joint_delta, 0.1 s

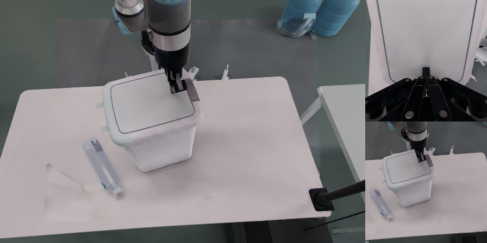R joints 135 -99 -75 -96 90 93, 480 303 365, -1 0 -100, -73 -68 1, 1. Camera 795 474 858, -42 -20 -89, -42 91 -1

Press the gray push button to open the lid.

R502500501500500502499
